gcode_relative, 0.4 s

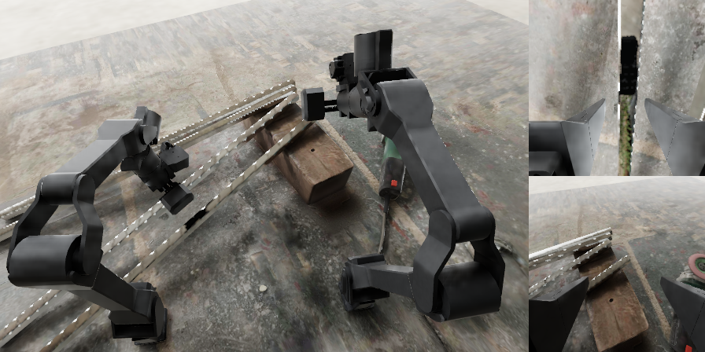R 352 -229 282, 77 -1 -64, 0 -100 1, 86. L 287 182 84, 8 -10 -99, -80 -60 0, 45. Camera -118 3 709, 56 -9 -82, -14 -99 1

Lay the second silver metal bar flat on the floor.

T2 G91 G1 X-0.1 Y0.1 Z-6.2 A0.2 B-0.1 C0.2 S44.8
